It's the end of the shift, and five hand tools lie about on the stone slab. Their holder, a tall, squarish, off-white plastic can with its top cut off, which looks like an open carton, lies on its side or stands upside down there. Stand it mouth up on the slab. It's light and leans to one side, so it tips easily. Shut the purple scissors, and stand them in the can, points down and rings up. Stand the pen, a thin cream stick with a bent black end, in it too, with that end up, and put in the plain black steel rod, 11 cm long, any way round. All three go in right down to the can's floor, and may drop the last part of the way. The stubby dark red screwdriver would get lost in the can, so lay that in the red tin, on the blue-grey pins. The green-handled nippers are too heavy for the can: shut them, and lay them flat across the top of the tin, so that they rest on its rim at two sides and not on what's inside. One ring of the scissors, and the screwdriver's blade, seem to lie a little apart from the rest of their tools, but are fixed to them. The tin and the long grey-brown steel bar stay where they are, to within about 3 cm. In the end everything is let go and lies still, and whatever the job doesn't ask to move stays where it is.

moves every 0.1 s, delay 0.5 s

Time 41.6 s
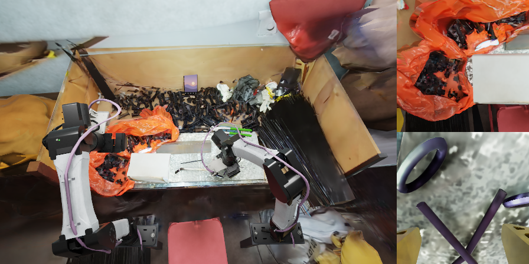C559 R533744342500600502452499588061 L420670338499589546600501500094

R500505499
R500505499
R500505500
R500505499
R500505499
R500505499
R500505499
R500505499499500500460
R500505499499500500460
R500505498499500500460
R501505498499500500477
R501505498499500500484
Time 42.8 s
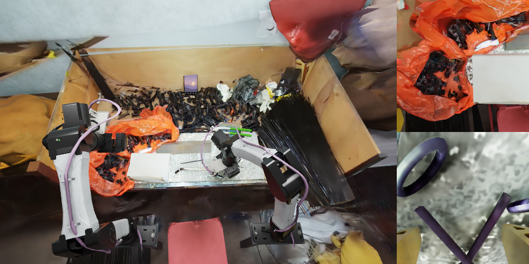C559 R533745342501600501452500588061 L420670338499589546600501500094

R501505498499500500484
R501505498499500500484
R501505498
R501505498
